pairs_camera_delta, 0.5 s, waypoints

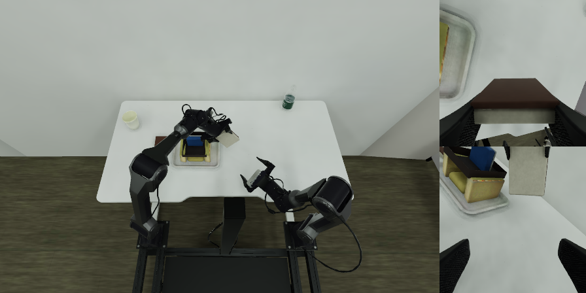R 135 95 1001, -49 -51 70, 67 -74 -8, 99. L 17 -51 1013, 48 25 84, 80 -51 -31, 65. Camera 1033, 1 -50 -87

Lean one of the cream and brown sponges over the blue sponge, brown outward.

R: position x=+9 y=-1 z=-1 rotation rx=-2.8 ry=+1.1 rz=+1.2 grip=+1 | L: position x=-50 y=-51 z=-1 rotation rx=+15.2 ry=-8.2 rz=+11.5 grip=-41
